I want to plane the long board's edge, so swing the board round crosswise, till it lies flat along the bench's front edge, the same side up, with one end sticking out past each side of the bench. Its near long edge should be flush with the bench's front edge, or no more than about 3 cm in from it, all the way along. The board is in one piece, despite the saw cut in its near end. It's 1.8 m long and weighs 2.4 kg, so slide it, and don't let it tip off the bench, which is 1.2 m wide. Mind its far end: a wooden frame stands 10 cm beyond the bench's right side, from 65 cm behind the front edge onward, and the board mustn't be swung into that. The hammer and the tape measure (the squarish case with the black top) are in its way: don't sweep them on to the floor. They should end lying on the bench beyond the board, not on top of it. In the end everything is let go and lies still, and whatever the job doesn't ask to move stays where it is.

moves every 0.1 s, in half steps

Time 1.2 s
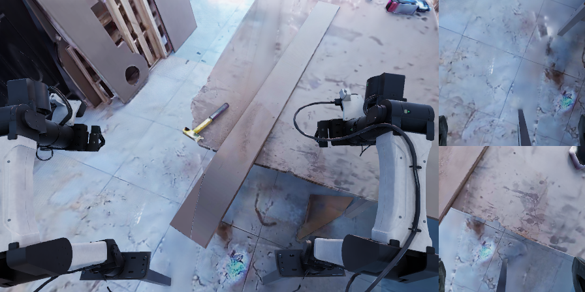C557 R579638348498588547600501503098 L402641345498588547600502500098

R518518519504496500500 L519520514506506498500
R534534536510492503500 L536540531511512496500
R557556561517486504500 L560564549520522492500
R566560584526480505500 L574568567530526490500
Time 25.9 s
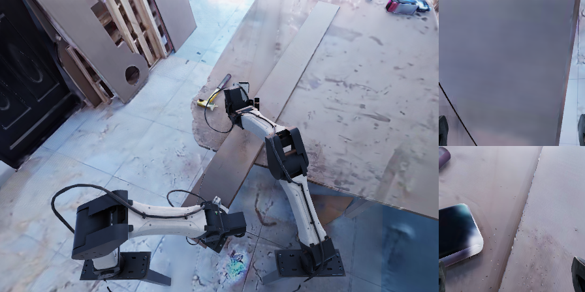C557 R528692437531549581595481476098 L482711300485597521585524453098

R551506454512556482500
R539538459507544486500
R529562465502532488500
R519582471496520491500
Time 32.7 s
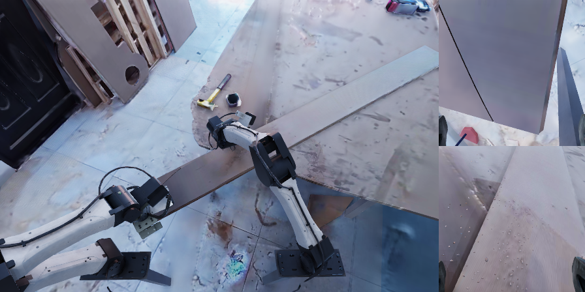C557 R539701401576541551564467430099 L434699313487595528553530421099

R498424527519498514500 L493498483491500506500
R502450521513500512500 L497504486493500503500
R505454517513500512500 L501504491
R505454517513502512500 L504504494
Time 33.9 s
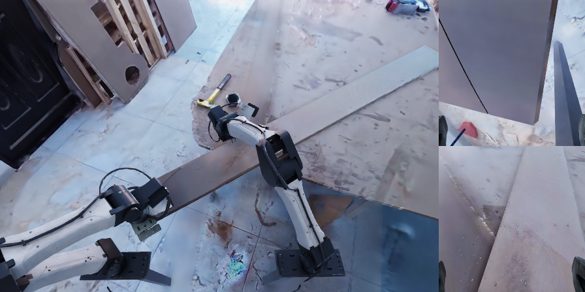C557 R539693404573541554566477429099 L433699310485596524553528420099

R499506498
R499504498
R499504498
R500504500
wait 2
R527504513497502499500 L529500502501502502494
R553504526497504499500 L556500501503502503494
R562504531 L564498505505500502489
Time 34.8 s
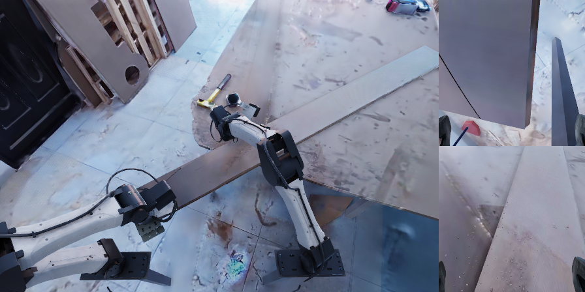C557 R543695406574541553565474429099 L438701309484596522549527417092

R574498540503506501500 L566492515522498502492
R570488545505506502500 L564490520535498506495
R553480541508504503500 L554492517535500508500
R556478544508506503500 L556490523540498510500
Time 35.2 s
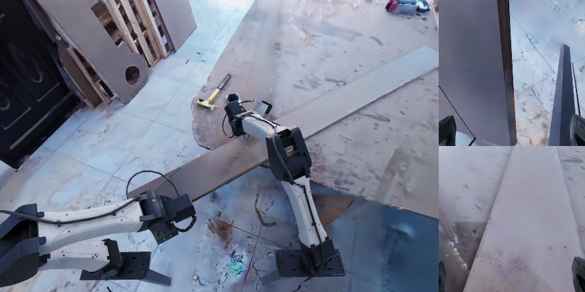C557 R555696411577541548561472426099 L448701309481593533544537418086

R562480547506506504500 L558488527545498510500
R554482543506504504500 L553486526542500509500
R560484547508506503500 L554488528544500508500
R565492550505506502500 L556486532546500508500
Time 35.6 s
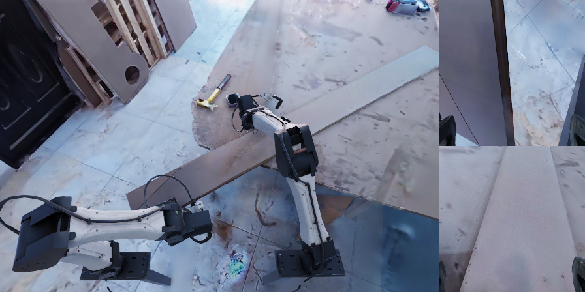C557 R565694415579542546559473424099 L457701310477585548538553424086

R553494548505504502500 L550488529542502509500
R560506549503506501500 L554490532542504509500
R566520547500506500500 L555490536545504510500
R556524542 L550490534542506509500
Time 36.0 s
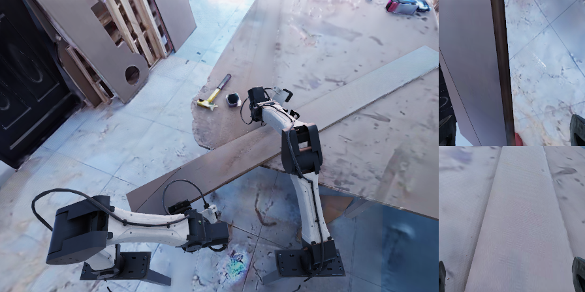C557 R576692422580541543555475421099 L466702313473574562533567433086

R562522542498506501500 L552494538543508511500
R566516547500506500500 L551494542546508512500
R556514544 L546494540541508512500
R565522539498506501500 L549496541544510513500
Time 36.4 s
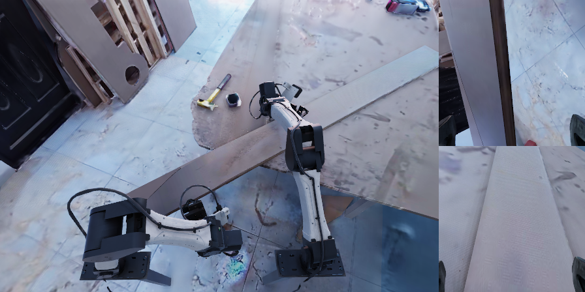C557 R586692427582541540552475418099 L474705318471561573526579444086

R568526542498506501500 L550494545546512514500
R559526539 L547494542542510513500
R547554526494504500500 L550496545546512514500
R535580518494502500500 L555496547550514517500
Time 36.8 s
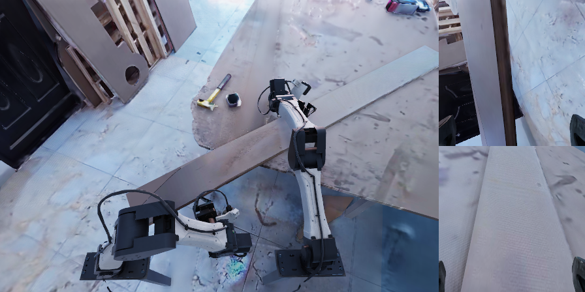C557 R596694433584540537549476416099 L482707323471546584519589458086

R517574517 L543492539542512513500
R508578510 L544492541543512517500
R502568510 L549490543547514520500
R502550510 L567498549544514519500
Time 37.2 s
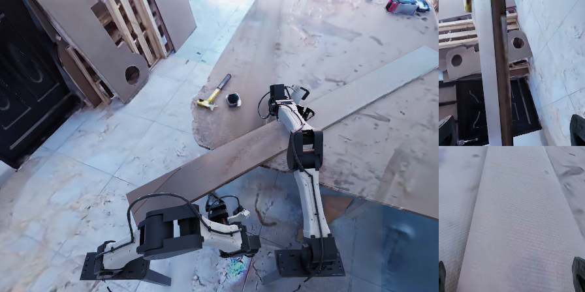C557 R597703433584541536549473417099 L491710328473529592513596473086

R503542507 L564504554536512520500
R504536505 L555498551528508517500
R504532505 L557488553520506513500
R503532503 L559486552515506516500
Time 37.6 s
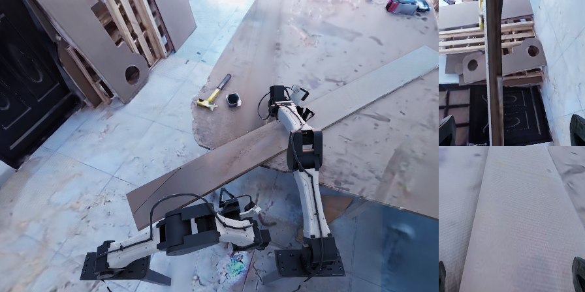C557 R597704434584541537549475417099 L502712336475519595511598484086

R503532503 L562486553509506518500
R503530501 L565490556509506516500
R504520500 L567494555508506514500
R504510499 L569496554508504514500
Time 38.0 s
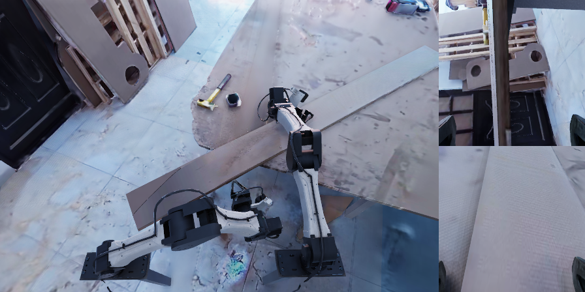C557 R597707434583541537549476416099 L512711343476518595509598484086

R504510499 L570496556507502512500
R501508497 L570496556507502512500
R501508497 L544496562508502514500
R500508496 L525498563508500514500
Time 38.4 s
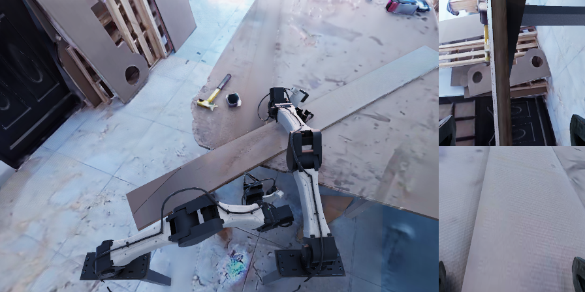C557 R597707435583541537549476416099 L522711352477517596507598484086

R500508496 L510498558507500512500
R500508496 L504494552507498508500
R501508497 L497496540507498506500
R501508497 L496492534506498504500
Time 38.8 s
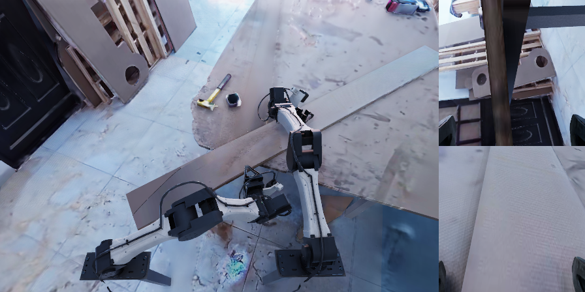C557 R597707435583541537549476416099 L523712359477516596503599485086

R501506497 L495490526507498502500
R501508497 L494488524
R501508497 L494486524
R501506497 L495484526
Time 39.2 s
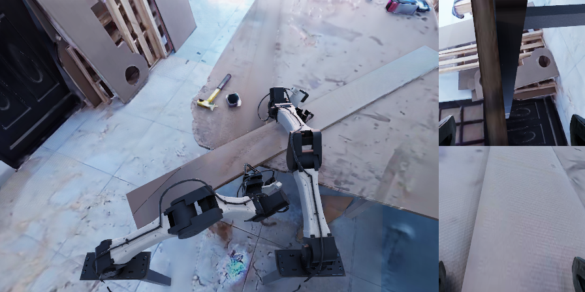C557 R597707435583541537549476416099 L522713362477514596501599485086

R501506497 L495482526
R501506497 L495484521
R501506497 L497484514503500497494
R501506497 L499484509503500497494
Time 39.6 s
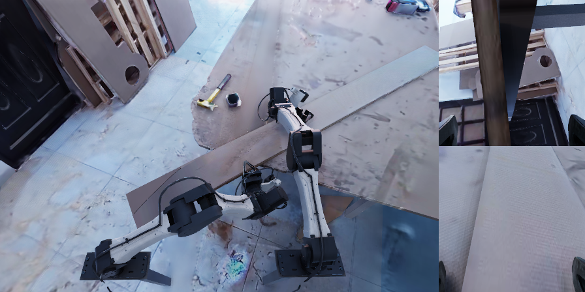C557 R597707435583541537549476416099 L522713364477514596500599486082

R501506497 L498486505503500497489
R499506498 L500480506504498494489
R501506497 L498480507504498494489
R501506497 L498480507502498495489
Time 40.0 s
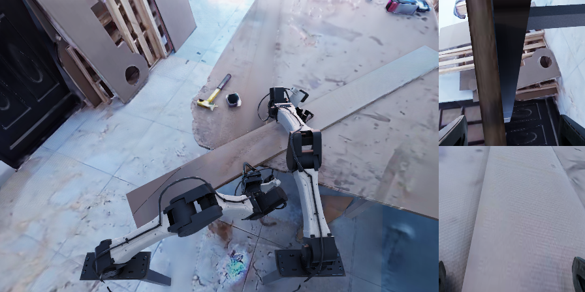C557 R597707435583541537549476416099 L522713364477514596501599486066

R499506498 L498482505502498495492
R501506497 L500482504
R501506497 L501484502
R499506498 L502490499
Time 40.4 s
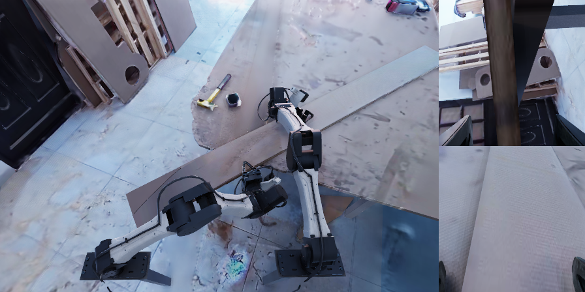C557 R597707435583541537549476416099 L522711365477513596502599487061

R501506497 L499496498
R501506497 L499502498500500500494
R501506497 L499502498500500500494
R501506497 L499502498501500502489
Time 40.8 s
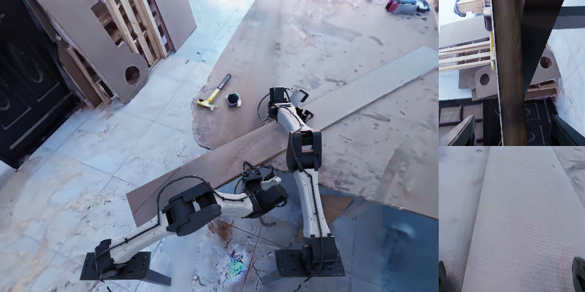C557 R597707435583541537549476416099 L522711365477513596503599487054

R499506498 L499502498501500502489
R499506498 L499502498500500500489
R501506497 L502500499500500500489
R501504497 L502500499500500500489
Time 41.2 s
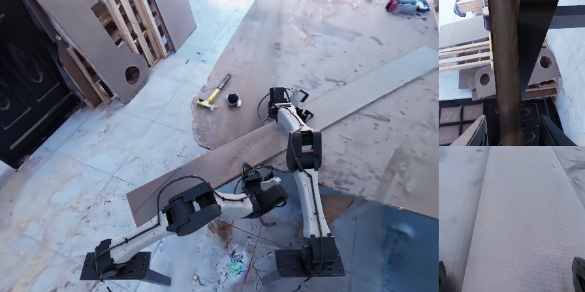C557 R597707435583541537549476416099 L521711365477513596503599487037

R499504498 L502498499500500500489
R501506497 L502498499500500500489
R501506497 L502498499500500500489
R499504498 L502498499500500500489
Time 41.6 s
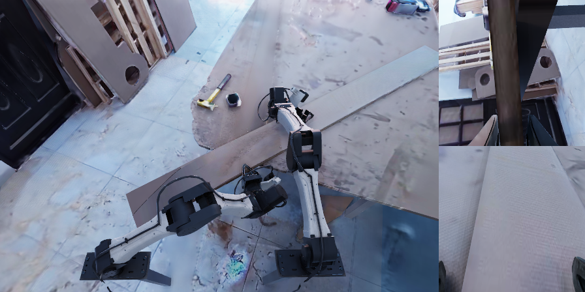C557 R597707435583541537549476416099 L521711365477513596502599487021

R501506497 L502498499500500500489
R499506498 L502498499500500500490
R499504498 L502500499500500500492
R501504497 L502500499499500503495
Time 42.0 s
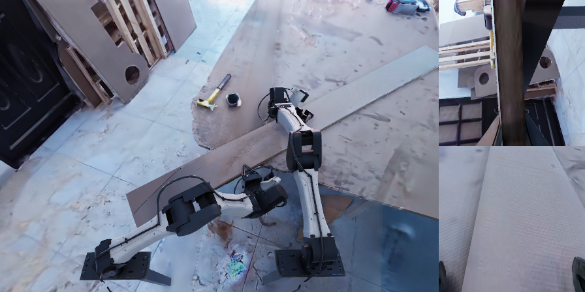C557 R597707435583541537549476416099 L521711365476513596504599487016

R499504498 L500500500500500504495
R501504497 L501500502500500504504
R499504498
R501506497
R499506498
R499504498
R499504498
R499504498
R499504498
R499504498
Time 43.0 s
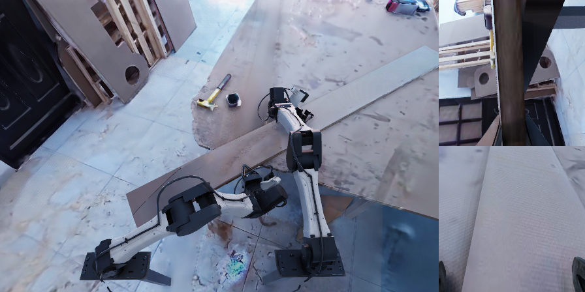C557 R597707435583541537549476416099 L521711365476513596504599487016

R499504498
hold
hold
hold
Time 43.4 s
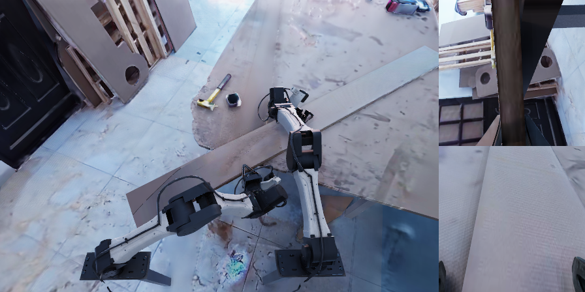C557 R597707435583540537549477416099 L521711365476513596503599488016

hold
R510502483497498497500 L490496497
R520502468496498495500 L480490493
R518498458490498496500 L464486486
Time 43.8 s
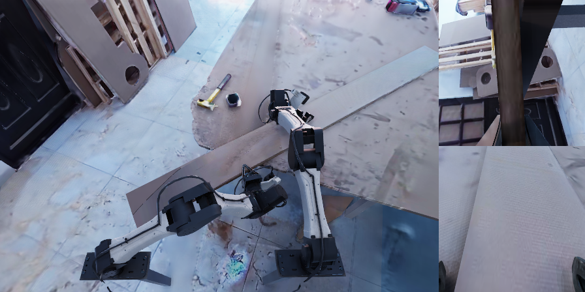C557 R598707433584539539549481415099 L521711365477512596504599488015

R512496454479500495500 L446482478
R495496448475502497500 L421478469
R479496437470504501500 L408474463
R479494435470504499500 L414474467501498502500
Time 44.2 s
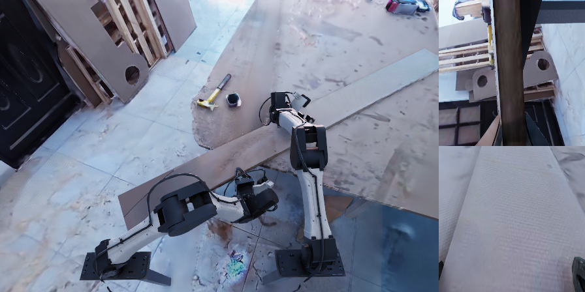C557 R597707428583541537548480415099 L513711361480515597504599486016

R465494428468508502500 L408474470
R451494420470510505500 L402474470503494503500
R456494427471510507500 L410472473503492503500
R449494421470510510500 L401474473505490502500
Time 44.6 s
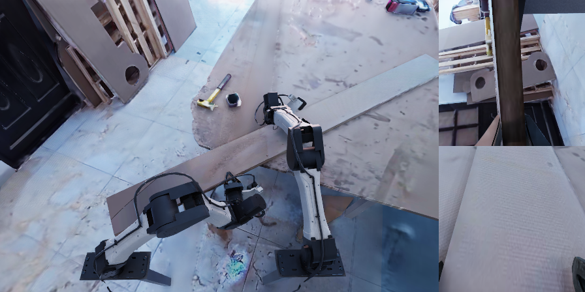C557 R591707422583545532545478413099 L504710356483517597504599484016

R442494418469510514500 L394474471505490502500
R447496422470508512500 L398476476506488504500
R447496420472510511500 L392476476508488503500
R440496420477510511500 L387478476508486503500
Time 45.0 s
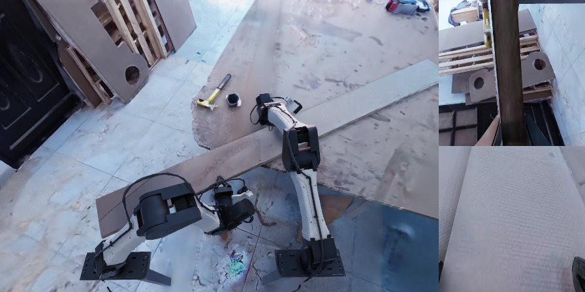C557 R584707415582552525542477412099 L495710351486518597504598482016

R447496426476508510500 L393478480508486503500
R444496423478508509500 L384476479508484503500
R439496421478510509500 L378478480510484503500
R445494427477508507500 L385480481510484503500
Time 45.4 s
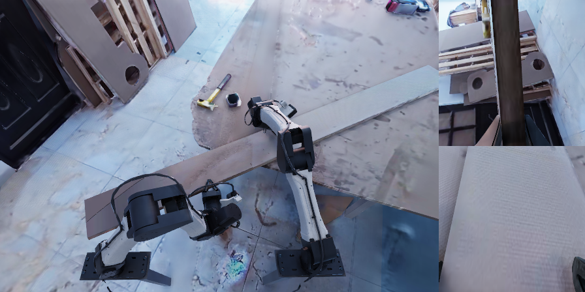C557 R576707409581555521539477411099 L485710347488519597504598481016

R441494422476510510500 L377480478510484504500
R440496419477512513500 L376480474510482504500
R445494421476510516500 L381478476510482504500
R441496416475506519500 L375478472510480504500
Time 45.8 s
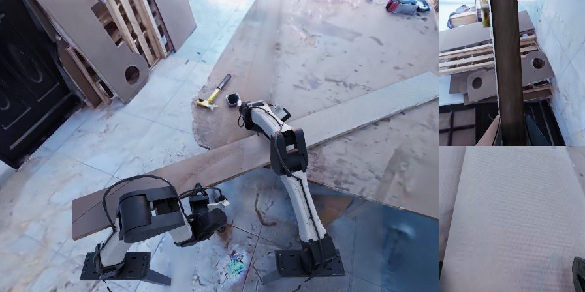C557 R568707402580557517536476410099 L475709344489519598504598481016

R438496408474504521500 L370480470510482504500
R444496413472502522500 L377482471510480504500
R470494419472500522500 L374480475510480503500
R498496430473500519500 L369482479510480504500
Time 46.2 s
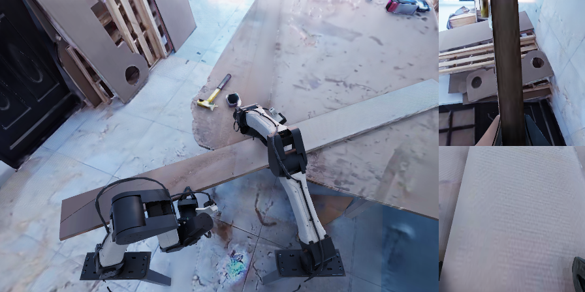C557 R563707396578560516537477410099 L466709340492520598503598480016

R514496438475506519500 L375482487510480503500
R528494446474512517500 L378482497510478503500
R534494454477516511500 L396484503509476505500
R539494457478518509500 L409486504508476503500
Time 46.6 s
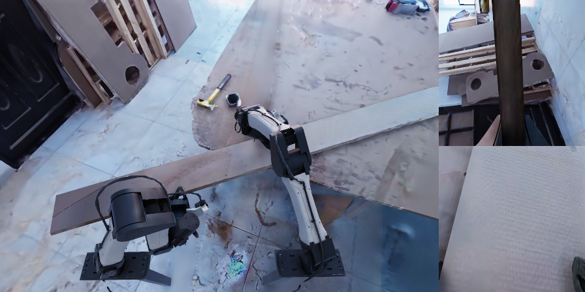C557 R563708393575564515537477410099 L460708340494520598504598480015

R537492457477516507500 L418488500508474503500
R535492458478512504500 L421488497508474503500
R533484476486502501500 L435496498508474503500
R531474492494494500500 L446504500508474503500
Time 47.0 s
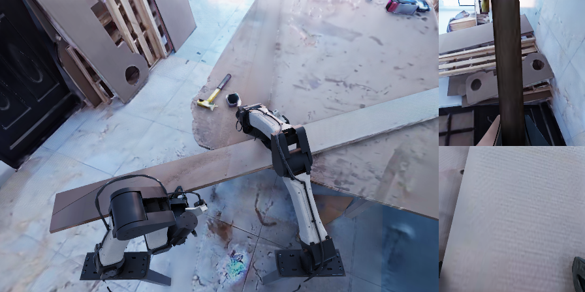C557 R563708393573566514536479409099 L459708340494520598503598480015

R528466506501488502500 L454512499509474505500
R525456520507484502500 L464518501509474505500
R535444529511478500500 L477514503507478502500
R544430534516472498500 L490508506504482500500
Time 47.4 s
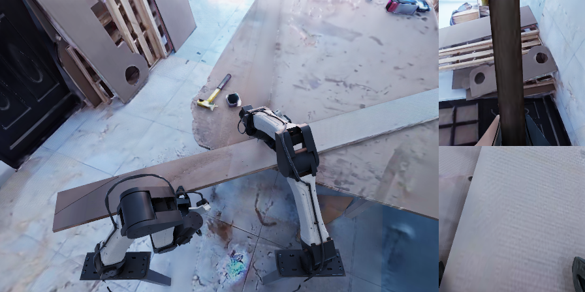C557 R566708395571567522544481412099 L460710341488517598501598483016

R565432539517478493500 L486504503504484499500
R583430542515484488500 L478502500503486497500
R573428538514492486500 L466502496503488497500
R582428538517496484500 L458502493504488499500
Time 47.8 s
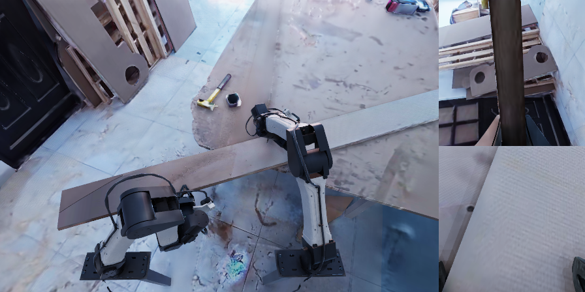C557 R575708398570565528551482416099 L463710342488517598502598483016

R588428538517496483500 L458502493504488499500
R596428541519496482500 L458502493504488499500
R578428534517498484500 L458502493502488499500
R581428535518500486500 L464500495504488499500
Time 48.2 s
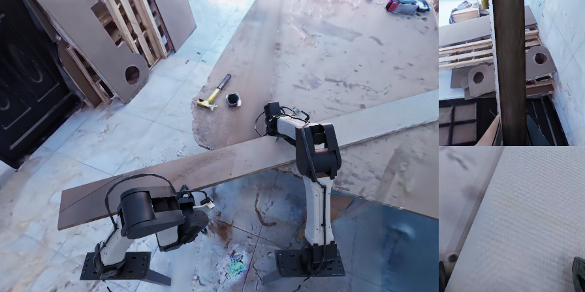C557 R586708402572561532552482416099 L463710342488518598504598483016

R585428535516500485500 L464498495503488501500
R597428539518500486500 L466498496503488503500
R577428532516502487500 L466498496503488503500
R579428531515508488500 L469498497503488503500
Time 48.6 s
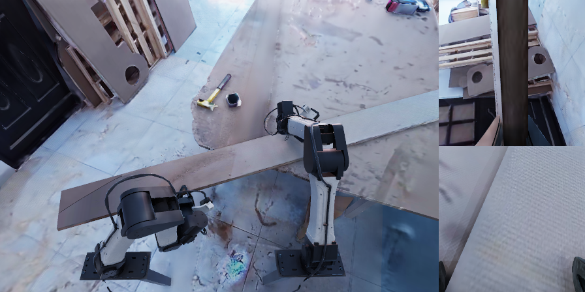C557 R597708406573559534553482417099 L463710342488518598505598483016

R584428533511512485500 L469498497504490505500
R595428538511516485500 L471498497502490506500
R605430538512520482500 L471496498502490506500
R604428539512520480500 L476496499502490506500
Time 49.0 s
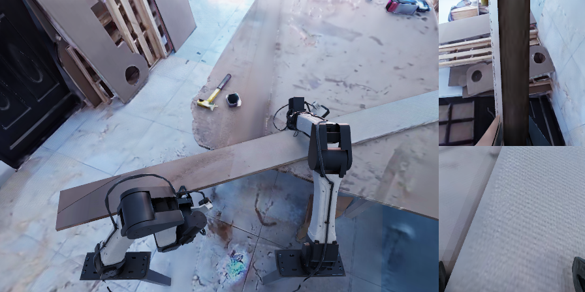C557 R610707409577558528547479415099 L461710342487518598505598483016

R595428538512520480500 L478496500502490506500
R593430538510518481500 L480496499502492506500
R590434537510518483500 L485496500502494506500
R582436538510516483500 L494496500
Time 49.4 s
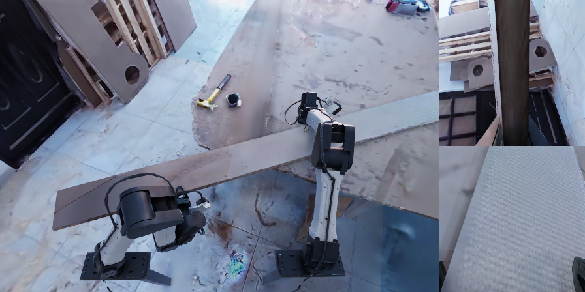C557 R625707413583553520537474411099 L458711342483517597504599483016

R582444538509514486500 L503496501
R579450537509512486500 L507496502
R574456535507512486500 L507496502
R556460527506508489500 L509496501
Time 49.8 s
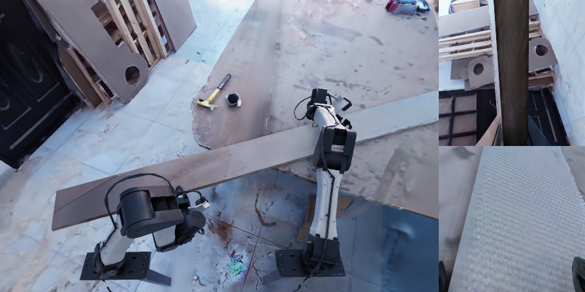C557 R638707418586548514530474408099 L458711342483517597504599484016

R546464523505504491500 L507496502
R537466518506502493500 L507496502
R535468518506500493500 L507496502
R532472515507500495500 L507496502
